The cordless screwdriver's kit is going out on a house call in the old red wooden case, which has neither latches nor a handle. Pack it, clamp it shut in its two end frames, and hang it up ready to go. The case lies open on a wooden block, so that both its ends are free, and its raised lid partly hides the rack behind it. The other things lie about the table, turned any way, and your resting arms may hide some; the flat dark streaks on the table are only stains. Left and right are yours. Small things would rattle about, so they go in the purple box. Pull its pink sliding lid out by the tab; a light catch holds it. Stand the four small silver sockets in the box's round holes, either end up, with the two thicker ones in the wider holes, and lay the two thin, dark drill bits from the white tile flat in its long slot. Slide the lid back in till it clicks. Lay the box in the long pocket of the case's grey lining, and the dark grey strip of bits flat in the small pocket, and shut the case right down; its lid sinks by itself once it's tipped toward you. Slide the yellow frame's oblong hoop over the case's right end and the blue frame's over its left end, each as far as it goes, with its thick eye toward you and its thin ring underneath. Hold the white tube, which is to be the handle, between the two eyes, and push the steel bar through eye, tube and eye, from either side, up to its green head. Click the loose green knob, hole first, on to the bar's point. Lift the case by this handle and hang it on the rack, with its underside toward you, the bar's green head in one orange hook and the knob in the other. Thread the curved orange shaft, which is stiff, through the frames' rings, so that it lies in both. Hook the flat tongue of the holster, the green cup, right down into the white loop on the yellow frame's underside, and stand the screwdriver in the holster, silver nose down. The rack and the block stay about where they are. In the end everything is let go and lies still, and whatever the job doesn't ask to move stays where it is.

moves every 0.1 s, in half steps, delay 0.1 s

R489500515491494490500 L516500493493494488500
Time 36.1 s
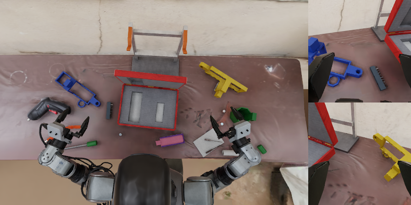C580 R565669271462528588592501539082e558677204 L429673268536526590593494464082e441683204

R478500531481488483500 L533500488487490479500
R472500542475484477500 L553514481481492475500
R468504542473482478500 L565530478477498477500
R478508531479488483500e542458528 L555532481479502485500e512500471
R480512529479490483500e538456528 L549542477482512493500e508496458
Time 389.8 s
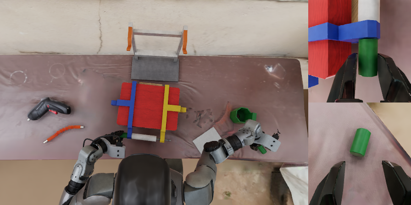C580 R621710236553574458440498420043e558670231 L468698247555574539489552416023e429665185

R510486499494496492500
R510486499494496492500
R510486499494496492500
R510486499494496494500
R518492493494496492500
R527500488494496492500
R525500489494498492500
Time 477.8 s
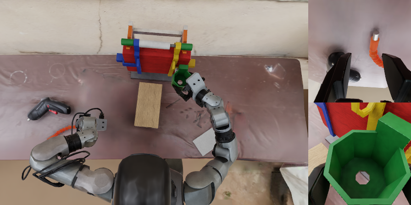C580 R527673304443549566575497566071e565660234 L420704258453588505496504400038e421638232

L497510476490496503500
L497510476490496503500
L495510476490496501500
L495508474490496501500
L495510474488496501500
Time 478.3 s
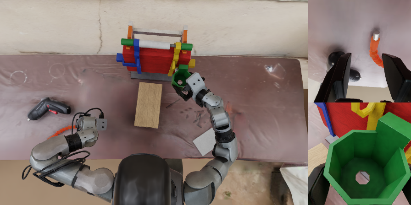C580 R527673304443549566575497566071e565661234 L420704258453588506496504400038e421638232

L497510474488496501500
L497510474488496501500
L497510476490496501500
L497510476490496501500
R500506500 L497510476490496501500
R500510502502500498490 L497510474488496501500
R502512502 L497510474488496501500
R502518502 L497510474488496501500
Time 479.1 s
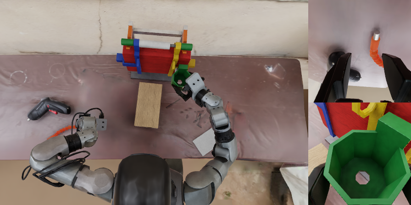C580 R527674305443548567575496566071e565661233 L420704259453588506496504400038e421638232

R502520500 L497510474488496501500
R502518500 L497510474490496501500
R502518500 L497508478490496501500
R502518500 L497508480492496500500
R502516498 L497506480492496502500
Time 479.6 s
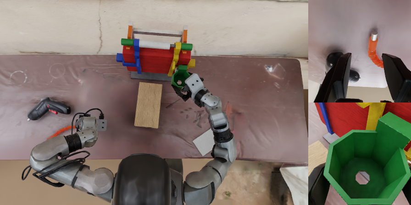C580 R527677305444548567575496566071e565662233 L420704258453588504496503400038e421638232

R502516498 L497506482492498500500
R500518500 L497506482492498502500
R500518500 L497506484494498500500
R502518500 L497506484494498502500
R502518498 L497504484494496500500
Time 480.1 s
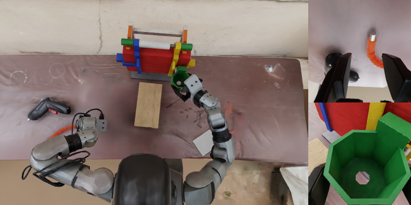C580 R527680305444548567575496566071e564663232 L420704257453588504496502400038e421638232

R502518498 L497506484494498500500
R502518498 L497506484494498500500
R502518498 L499506484494498500500
R500516498 L499506484494498500500
R500516498 L499506484492498500500
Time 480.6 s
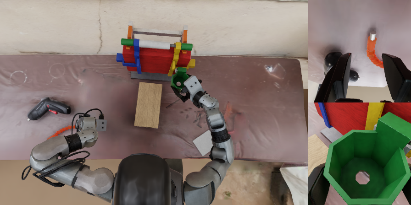C580 R527683305444548567575496566071e564665231 L419704257453588504497502400038e421638232

R500518500 L497506484492498500500
R502518498 L497506484494498500500
R502512498 L497506486494498500500
R500508498 L497504486494496500500
R500506498 L497504484494496500500
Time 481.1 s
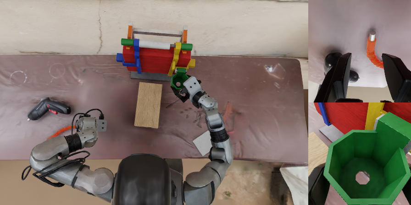C580 R527685306444548567575495566071e564665231 L420704257453588504496502400038e421638232

R500506496 L499506484494498500500
R500506496 L497506484494498500500
R500506496 L497506484494496500500
R500506496 L497506484492496500500
R500506496 L497506484492496500500
R500506496 L497506484492498500500
R500506496 L499506484494498500500
R500506496 L499506484494498500500
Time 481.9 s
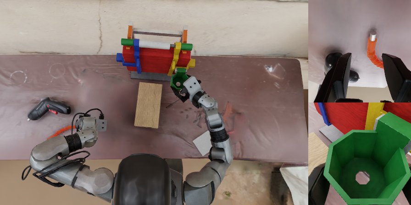C580 R527685306444548567575495566071e563665231 L420704257453588504496502400038e421638232

R502504498 L497504484494496502500
R502504498 L497506484494496502500
R502504498 L497506484494498500500
R502504498 L497506484494498500500
R500504498 L497506482492498500500
